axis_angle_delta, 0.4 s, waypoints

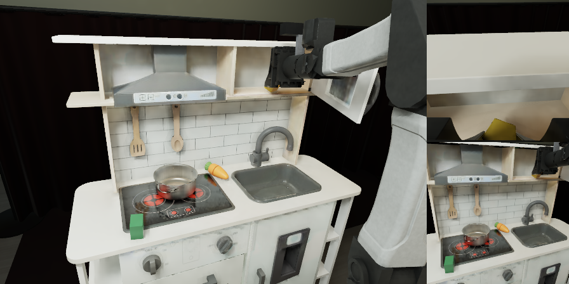R 504 -107 287, 98 -5 -17, -5 -100 -2, 35. Camera -146 322 424, 86 -34 -39, -35 -94 4

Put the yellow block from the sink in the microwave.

position: 1.1 0.0 0.2; rotation: -0.35 -0.87 -0.35 1.4; gripper: 0.0
